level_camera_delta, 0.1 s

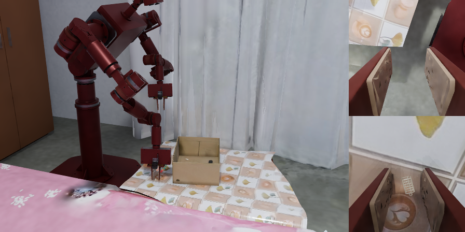R -89 885 1567, -2 98 -21, -100 0 8, 24. L -78 694 2038, 4 97 -26, -100 4 1, 27. Camera 905, 0 34 94, 100 0 0

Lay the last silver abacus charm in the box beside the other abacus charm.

R500503500500501501499 L500500500500500500499
